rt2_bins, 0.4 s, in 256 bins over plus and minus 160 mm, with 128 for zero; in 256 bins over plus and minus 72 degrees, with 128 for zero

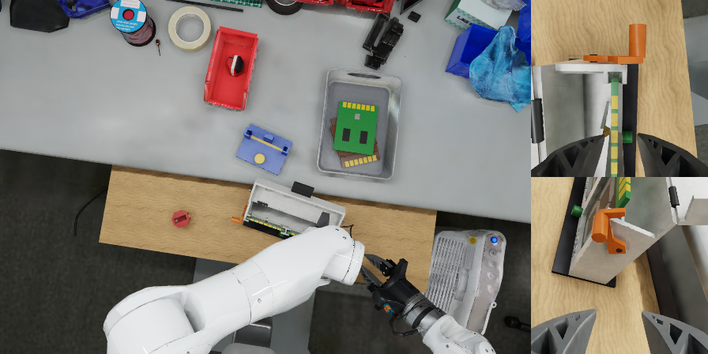R 303 -246 15, 47 59 -66, 87 -16 47, 27. L 331 -103 31, -1 -2 -100, -98 18 1, 21. Camera 419 25 1004, 6 1 -100, 15 -99 0

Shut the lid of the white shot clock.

0 123 166 128 128 128 128 162 175 167 176 93 159 155 169
